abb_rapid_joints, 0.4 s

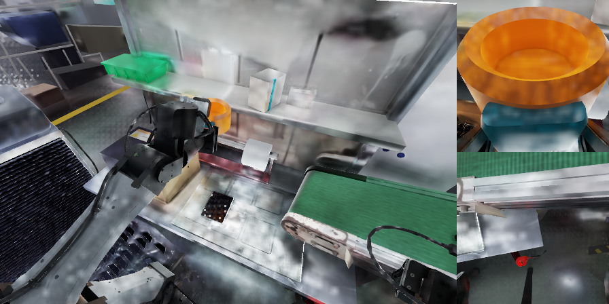R joints -12 78 98 -83 -6 -11, 281 -270 311, 46 1 -89, 1 -100 -1, 98. L joints 3 65 82 -38 -17 -5, 344 301 412, 87 35 -34, 36 -93 -2, 63. Camera 26 11 731, 61 39 -69, 55 -84 1
T_ROB_R: MoveAbsJ [-11.8,77.8,97.7,-82.9,-6.1,-10.6], vmax, fine, tool0;
T_ROB_R: g_MoveTo 98.2;
T_ROB_L: MoveAbsJ [3.2,65.3,82.0,-37.5,-17.0,-4.9], vmax, fine, tool0;
T_ROB_L: g_MoveTo 62.8;

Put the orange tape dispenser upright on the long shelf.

T_ROB_L: MoveAbsJ [8.8,69.6,90.5,-38.4,-10.6,-2.6], vmax, fine, tool0;
T_ROB_L: g_MoveTo 21.2;
